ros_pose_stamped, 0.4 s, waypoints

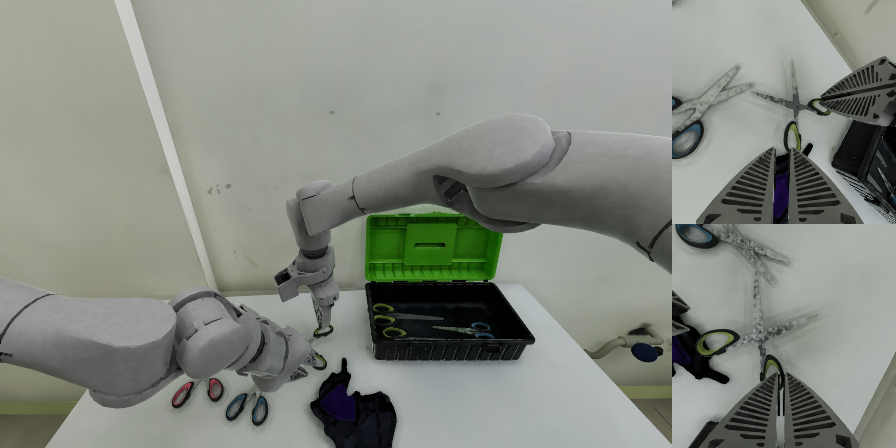R 524 61 48, 4 -5 -100, 90 44 2, 5. L 392 90 73, 40 -27 -88, 56 -68 47, 17. Base. Camera 46 26 626, 86 0 -50, -1 -100 -1
right_pose: {position: {x: 0.5240, y: 0.0608, z: 0.0480}, orientation: {x: 0.529, y: 0.848, z: -0.009, w: 0.030}}
right_gripper: {position: 0.0053}
left_pose: {position: {x: 0.3918, y: 0.0900, z: 0.0731}, orientation: {x: 0.906, y: 0.342, z: 0.145, w: 0.203}}
left_gripper: {position: 0.0168}
base: {forward: 0.0000, left: 0.0000, turn_left: 0.000}

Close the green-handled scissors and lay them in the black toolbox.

right_pose: {position: {x: 0.5247, y: 0.0554, z: 0.0482}, orientation: {x: 0.557, y: 0.830, z: -0.008, w: 0.033}}
right_gripper: {position: 0.0000}
left_pose: {position: {x: 0.3943, y: 0.0911, z: 0.0719}, orientation: {x: 0.906, y: 0.341, z: 0.143, w: 0.204}}
left_gripper: {position: 0.0167}
base: {forward: -0.0005, left: -0.0003, turn_left: 0.001}
